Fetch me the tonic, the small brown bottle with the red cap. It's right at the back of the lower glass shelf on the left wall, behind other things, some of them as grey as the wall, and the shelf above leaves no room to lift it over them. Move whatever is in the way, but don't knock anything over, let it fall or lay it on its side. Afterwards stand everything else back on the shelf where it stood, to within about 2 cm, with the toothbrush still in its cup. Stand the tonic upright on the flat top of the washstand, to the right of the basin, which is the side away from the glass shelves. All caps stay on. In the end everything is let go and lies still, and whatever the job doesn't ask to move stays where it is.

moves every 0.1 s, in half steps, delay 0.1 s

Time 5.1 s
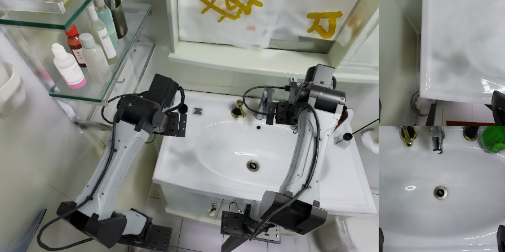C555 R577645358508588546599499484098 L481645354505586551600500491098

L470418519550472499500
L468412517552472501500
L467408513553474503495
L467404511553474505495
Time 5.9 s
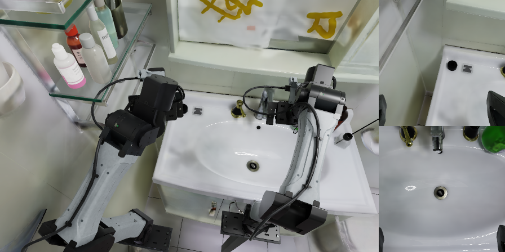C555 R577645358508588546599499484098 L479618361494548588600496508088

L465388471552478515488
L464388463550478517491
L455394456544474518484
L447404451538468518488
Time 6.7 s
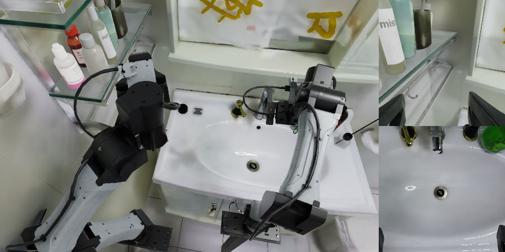C555 R577645358508588546599499484098 L471588353475503597597497525056

L448488483503478506500
L453492489500482504500
L459492490502484502500
L467492489502488502500
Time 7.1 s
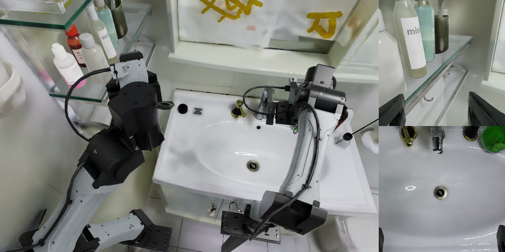C555 R577645358508588546599499484098 L466587351467501594594500533056

L467492489502488502500
L465492491502488500500
L465494493502488500500
L471494495502490500500
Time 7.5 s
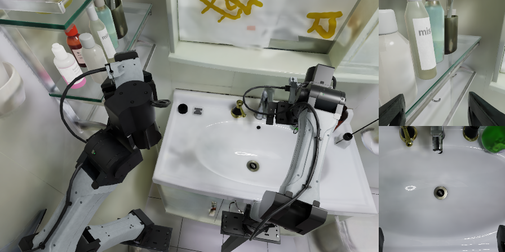C555 R577645358508588546599499484098 L462587351462501592592501538056

L479494494502494500500
L485494493
L487494491
L489494493
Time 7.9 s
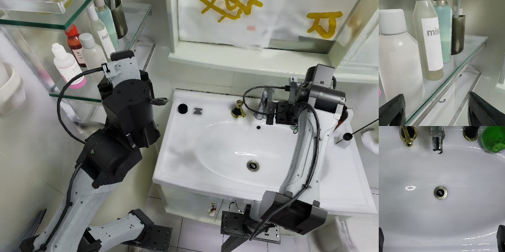C555 R577645358508588546599499484098 L460587351460501592592501540056

L489494493
L489494493
L493496495
L496496498
hold
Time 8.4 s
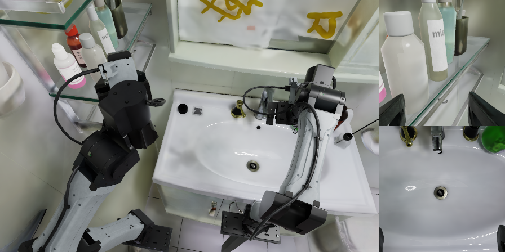C555 R577645358508588546599499484098 L459586351459501591591501541056

hold
hold
hold
L499498508502504498500
L495496515502508498500
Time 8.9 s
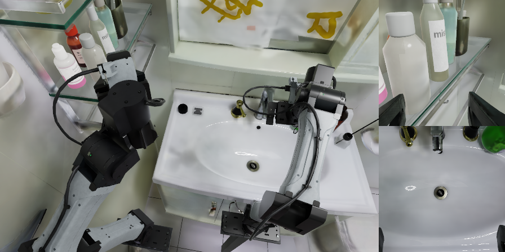C555 R577645358508588546599499484098 L458586351459500591591500541056

L484494524500506500500
L473492527500502500500
L467492529500498500500
L467490527502496500500
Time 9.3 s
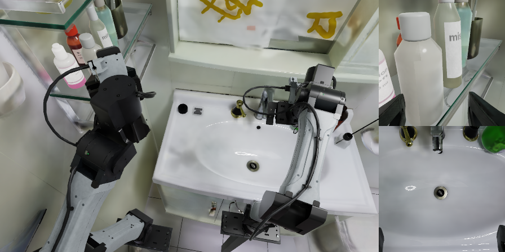C555 R577645358508588546599499484098 L451586354454501589589500546056

L474490527502496498500
L480490524502496498500
L484490524502496498500
L484488522504496498500
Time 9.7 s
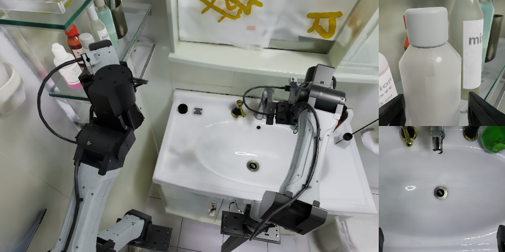C555 R577645358508588546599499484098 L446587358449502586586502551056

L487484515506496497500
L493484513506498497500
L499486506
L500486502
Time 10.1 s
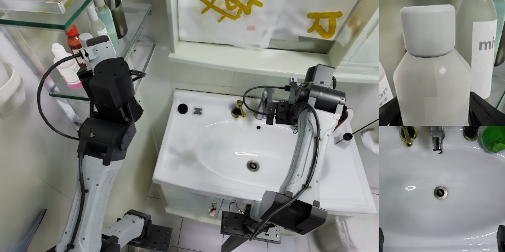C555 R577645358508588546599499484098 L444587361446502584584502554056

L500484500
L502486500
L502486500
L502486502
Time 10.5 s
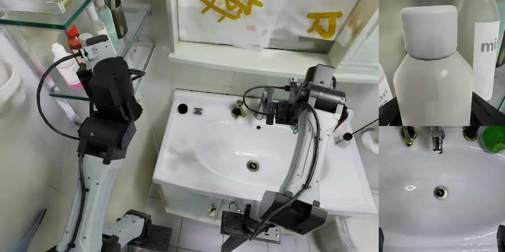C555 R577645358508588546599499484098 L443587362445502584584501554056

L502488502
L502494502
L500498502500500500477
L500500502500500500477
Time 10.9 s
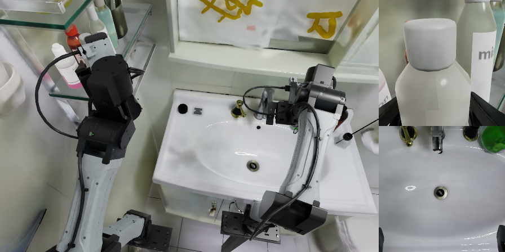C555 R577645358508588546599499484098 L444585362446501584584500554047

L498500500500500500487
L498500498500498500487
L500490496500496500487
L501480492
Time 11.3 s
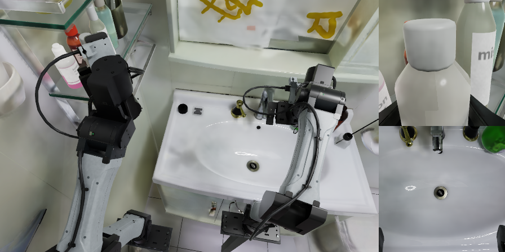C555 R577645358508588546599499484098 L444585362446501584584500554047

L521478488500494500490
L536476482502492500490
L551486489502492500490
L552496493500490500490
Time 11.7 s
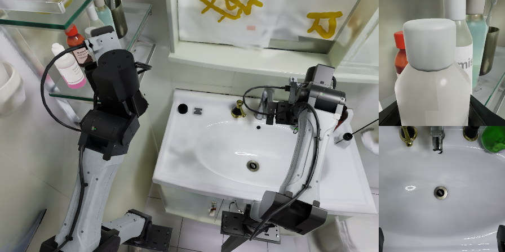C555 R577645358508588546599499484098 L451582362448500586586500552047

L555498503500490500490
L553496509502492500490
L554494521502494500490
L555496531500498500490
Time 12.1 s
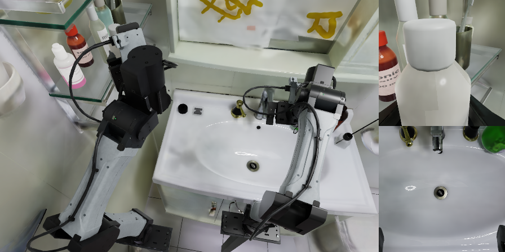C555 R577645358508588546599499484098 L462582366449500586586500551047

L538496520
L537504527500502500490
L540504534504504498490
L545506544504506498490
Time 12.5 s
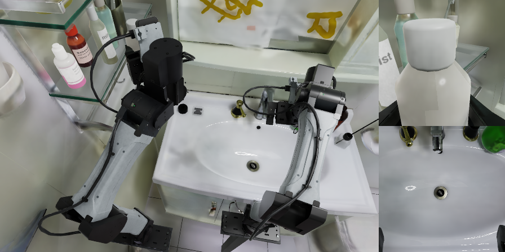C555 R577645358508588546599499484098 L468583372449501586586501551047

L551520553500510500490
L554528559498514500490
L554530561500516500490
L545522546500514500490
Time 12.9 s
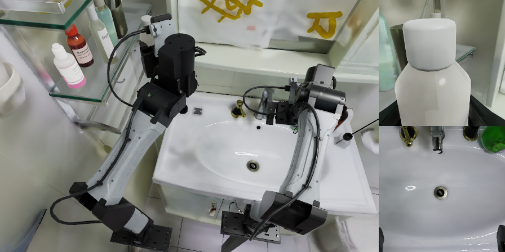C555 R577645358508588546599499484098 L476586382453500588588500547047

L541530548498514500490
L540536556498516502490
L545544568498516502490
L540546556494514505490
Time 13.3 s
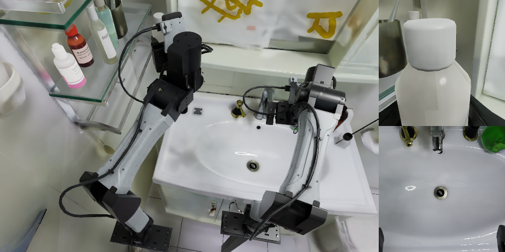C555 R577645358508588546599499484098 L483589391460498592592497540047

L542556558492516505490
L540554562494516503490
L543556570496518502490
L538552557494516505490
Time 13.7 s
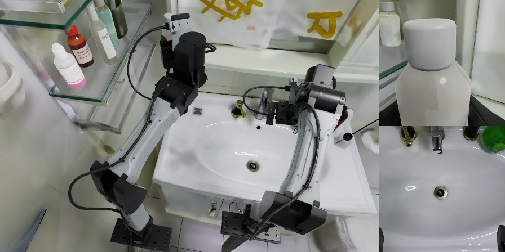C555 R577645358508588546599499484098 L488594399465499594594498535047

L538554559494516505490
L538552561496516502490
L541558570496518502490
L536550557494516503490
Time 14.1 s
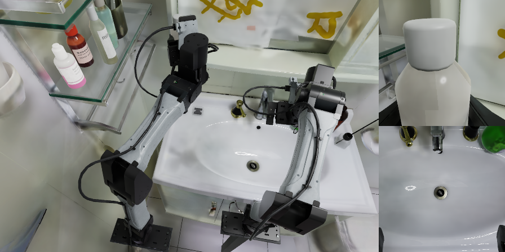C555 R577645358508588546599499484098 L493601409472499596596498528047

L534546557494516503490
L534534557500516500490
L535528565504516498490
L527520550502512498490
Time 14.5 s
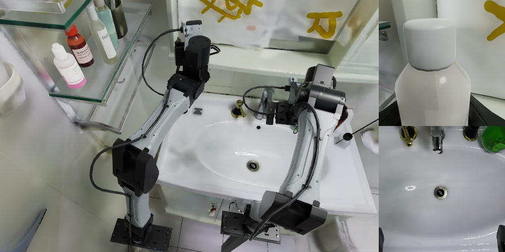C555 R577645358508588546599499484098 L498610419479502598598501521047

L527518548502512500490
L523510546504512498490
L521508548504512498490
L516508537502508498490
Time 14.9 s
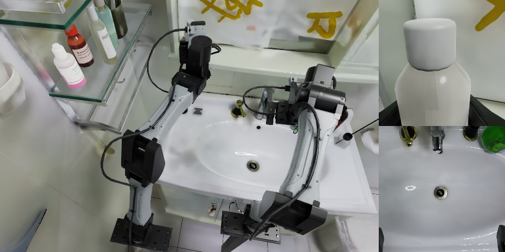C555 R577645358508588546599499484098 L502616429486503599599501514047

L515506531502508498490
L513500527504506498490
L511496525504504498490
L508498521
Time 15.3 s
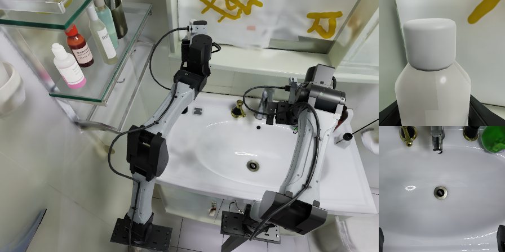C555 R577645358508588546599499484098 L504618433489503599599501511047

L506500518502504498490
L503498512
L501496514
L503496514
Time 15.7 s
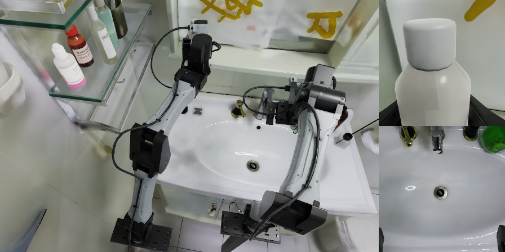C555 R577645358508588546599499484098 L505619436490502599600501510047

L506500516
L503502512
L501500508
L498496504
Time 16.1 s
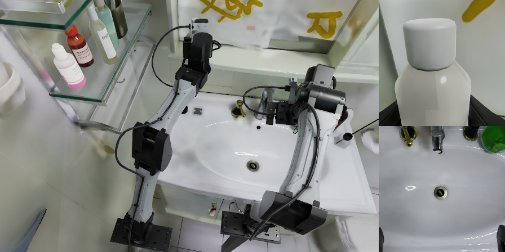C555 R577645358508588546599499484098 L506620438491503600600500509047

L498494502
L500494500
L500496500
hold
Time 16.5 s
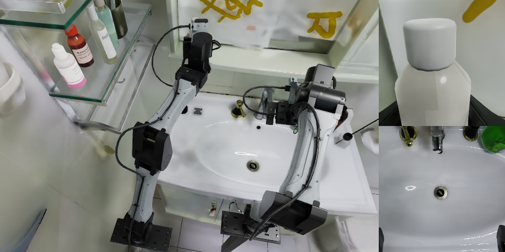C555 R577645358508588546599499484098 L506619438491502600600500509047

hold
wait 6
L498508500
L496516502
L496526502
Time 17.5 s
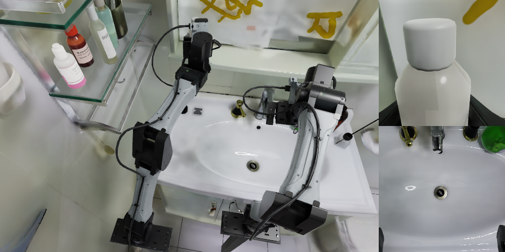C555 R577645358508588546599499484098 L506618439491501600600499509047

L494542503
L496544500
L496530496
L495512494
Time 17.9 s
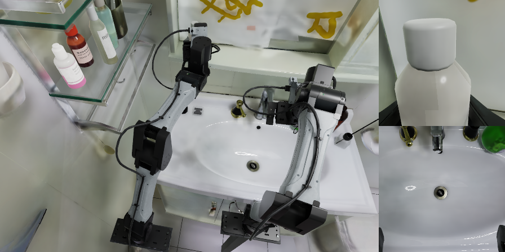C555 R577645358508588546599499484098 L506623440490501600600499510047

L497512492
L497512492
L497512492
L497510490498502502530
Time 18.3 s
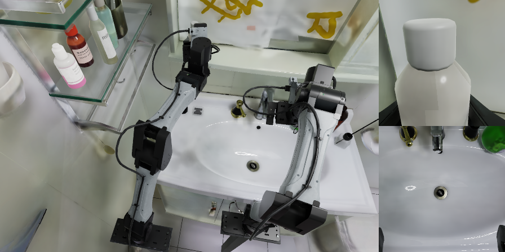C555 R577645358508588546599499484098 L506623440490501600600499510047

L497510490498502502530
L497506490498502502519
L495486488
L498480480
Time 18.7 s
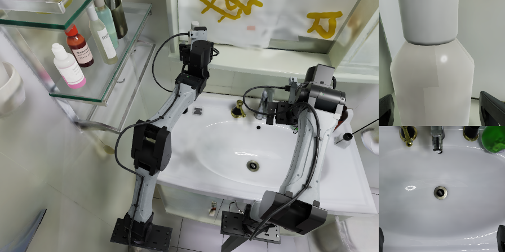C555 R577645358508588546599499484098 L505627440491503600600500509076

L499480472
L503478449
L509476431
L508466419500496500500
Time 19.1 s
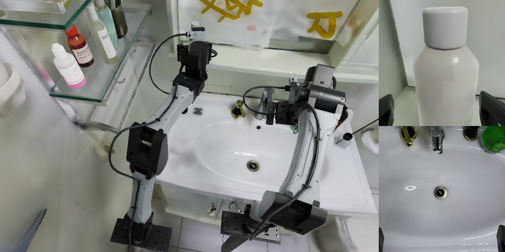C555 R577645358508588546599499484098 L504625435491502600600499509076

L511458412502494500500
L505468429500492500500
L488464423498484502500
L477456414496478502500
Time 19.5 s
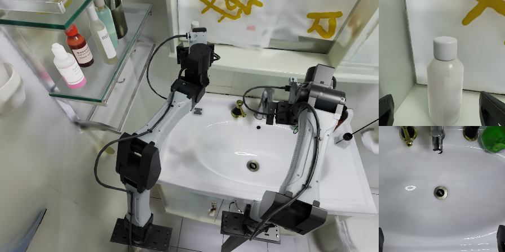C555 R577645358508588546599499484098 L504616421490501600600499510076

L470442400498474502496
L460426395502470500500
L450428396500466500495
L448434401500464502500
